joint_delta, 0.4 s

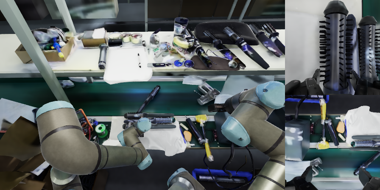R joints 44 -127 111 -96 -71 -42, 372 -367 427, 47 0 -88, -1 100 -1, 88. L joints 34 -71 126 -157 -64 35, 492 23 44, 47 10 -88, 88 2 47, 60. Camera -48 -27 997, 67 4 -74, 4 -100 -2

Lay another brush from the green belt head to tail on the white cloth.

L507514489499502503460
